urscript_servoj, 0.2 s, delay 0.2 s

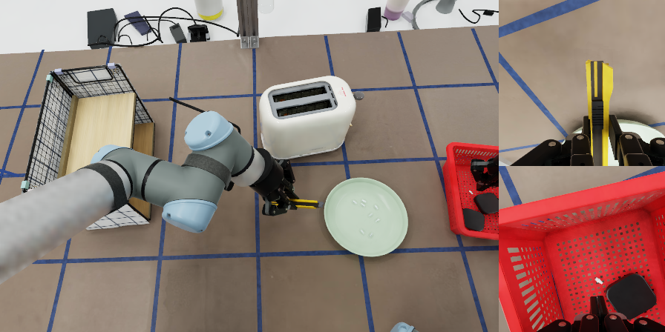R joints 53 -83 124 -133 -89 -16, 445 -530 65, 0 0 -100, -35 -94 0, 3. L joints -114 -110 -113 -45 58 -95, 415 -85 85, -16 -48 -87, 95 -32 0, 20. Camera 173 -23 799, 43 4 -90, -2 -100 -6
servoj([0.9319, -1.4570, 2.1657, -2.3182, -1.5598, -0.2798]) # right
rq_move(246) # right
servoj([-1.9876, -1.9142, -1.9683, -0.7833, 1.0201, -1.6562]) # left
rq_move(196) # left

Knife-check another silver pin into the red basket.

servoj([0.9685, -1.5971, 2.1064, -2.1151, -1.5608, -0.5091]) # right
rq_move(205) # right
rq_move(255) # left
